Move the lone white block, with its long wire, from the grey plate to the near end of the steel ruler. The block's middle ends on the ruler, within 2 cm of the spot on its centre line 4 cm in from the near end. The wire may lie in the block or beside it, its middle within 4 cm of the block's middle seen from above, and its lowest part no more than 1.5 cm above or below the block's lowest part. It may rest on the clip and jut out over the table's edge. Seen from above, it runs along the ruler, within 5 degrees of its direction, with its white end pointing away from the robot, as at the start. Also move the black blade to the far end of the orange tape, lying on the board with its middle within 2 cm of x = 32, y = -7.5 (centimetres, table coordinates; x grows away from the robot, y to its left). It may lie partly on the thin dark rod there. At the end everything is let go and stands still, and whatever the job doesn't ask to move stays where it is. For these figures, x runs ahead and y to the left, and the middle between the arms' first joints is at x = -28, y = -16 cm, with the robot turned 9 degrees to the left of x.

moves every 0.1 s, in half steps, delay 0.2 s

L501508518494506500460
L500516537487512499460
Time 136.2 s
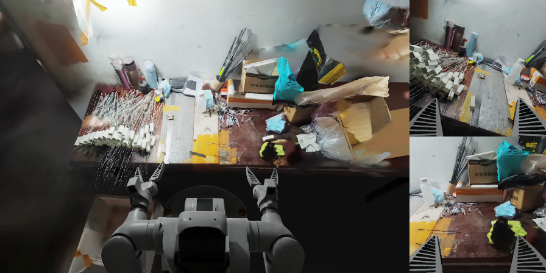C559 R566774371503538592600501497119e541729210 L435772373500535594594469512119e448734213

L504512563487518497460e426642611
L508512577485522498470e408654657
L508506568488520501480
L505502571487518499500
L503514572483520498500
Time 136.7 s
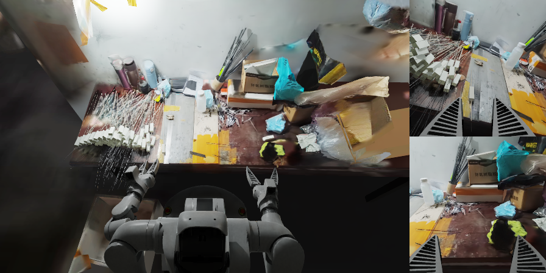C559 R566774371503538592600501497119e541729210 L435779384513549586595469503043e433755233

L493522566480520503500e305486623
L485528574475522507500e300464649
L479530584471524508500e312444671
L476524579475520507500e344432654
L470522581475516509500e372412646
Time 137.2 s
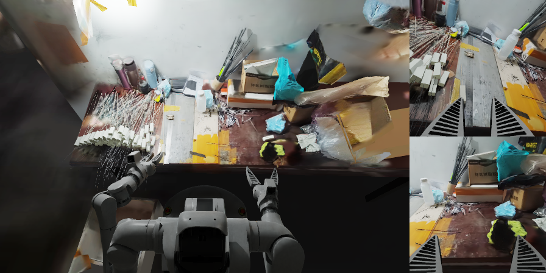C559 R566774371503538592600501497119e541729210 L439784395526558577594466495043e409759257

L477524577476514511500
L480514563482510509500
L484512562482506511500e447402610
L494526564475506513500e458384629
L474506557485500512500
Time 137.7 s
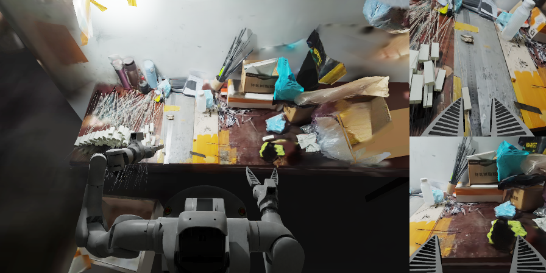C559 R566774371503538592600501497119e541729210 L440795410533577554594468488043e384739293

L473488553490492517500
L503518526481490522500e508434593
L503504520486482526500e492376585
L490484515496476530500
L484476502500474529500e500302579
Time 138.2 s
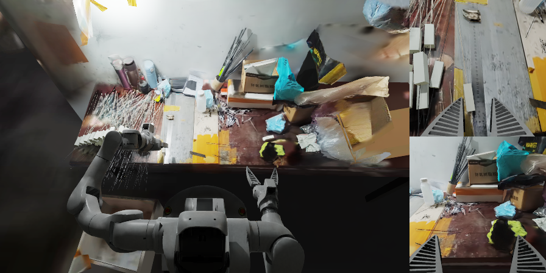C559 R566774371503538592600501497119e541729210 L442805414518591538598482496043e381719317

L481474497501472529500e520300582
L475472492503468526500e537298583
L465476499504472522500e536332565
L452476507507474517500e531362546
L451476517507480512500e524394529
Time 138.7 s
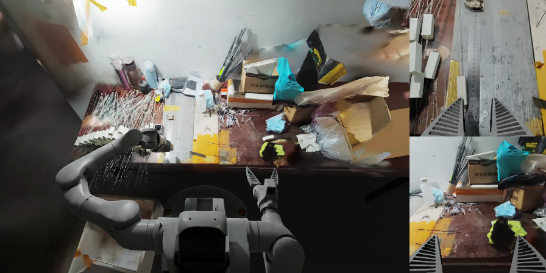C559 R566774371503538592600501497119e541729210 L446807411503594535600495504043e383696331

L462472529510486508500e519426518
L488466540511494501500
L502486524
L500504508
L501508502e514484513
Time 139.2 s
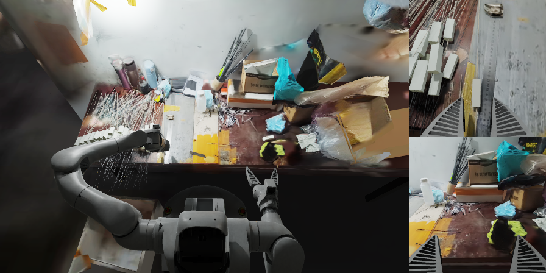C559 R566774371503538592600501497119e541729210 L440806413495592538599500512043e387681336

L500506500e511484511
L504486515
L502492508
L501496504
hold
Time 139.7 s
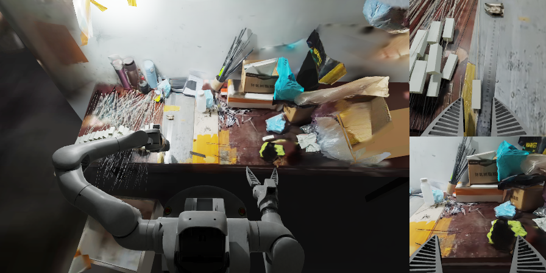C559 R566774371503538592600501497119e541729210 L440807413495592538599501512043e389679338

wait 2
L497512511500502500500
L494522518
L493526512
L495526505499504502500
L494524502e516492514
L493524498e516490514
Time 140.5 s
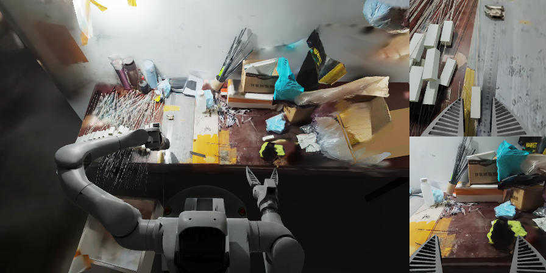C559 R566774371503538592600501497119e541729210 L440810417496592539599500512043e390680340

L499502511
L501504504
L498510501
L497514497
L497516495e513492509
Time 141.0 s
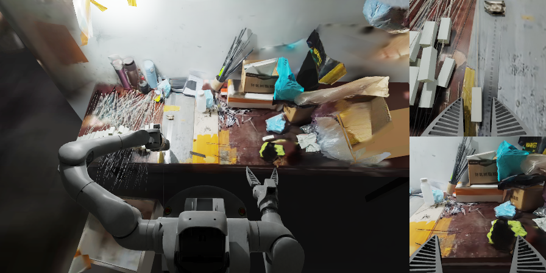C559 R566774371503538592600501497119e541729210 L439813418496592538599500511043e393679342

L497514497e513488511
L502500508
hold
L497504497
L497504497
